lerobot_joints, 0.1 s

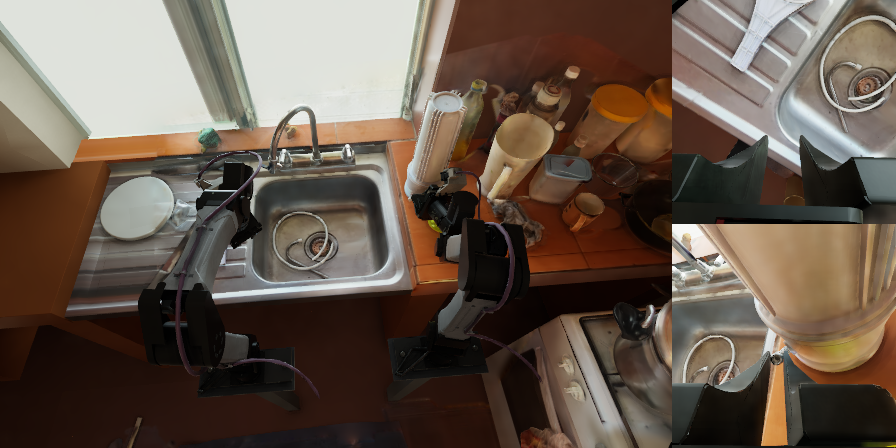R joints -14 95 27 55 -27 13, 405 -243 260, 95 24 -21, 16 -93 -33, 12. L joints -6 80 64 -53 -18 -37, 290 229 303, 37 27 -89, 57 -82 -1, 30. Camera -162 12 1085, 52 -2 -86, -8 -100 -2
{"right_j1.pos": -13.9, "right_j2.pos": 95.3, "right_j3.pos": 26.8, "right_j4.pos": 54.6, "right_j5.pos": -27.3, "right_j6.pos": 13.5, "right_grip.pos": 14, "left_j1.pos": -6.3, "left_j2.pos": 80.1, "left_j3.pos": 64.3, "left_j4.pos": -53.2, "left_j5.pos": -17.8, "left_j6.pos": -37.5, "left_grip.pos": 35}

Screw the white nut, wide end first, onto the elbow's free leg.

{"right_j1.pos": -13.6, "right_j2.pos": 95.1, "right_j3.pos": 26.6, "right_j4.pos": 54.3, "right_j5.pos": -26.4, "right_j6.pos": 13.8, "right_grip.pos": 0, "left_j1.pos": -6.3, "left_j2.pos": 80.1, "left_j3.pos": 64.3, "left_j4.pos": -53.2, "left_j5.pos": -17.8, "left_j6.pos": -37.5, "left_grip.pos": 36}
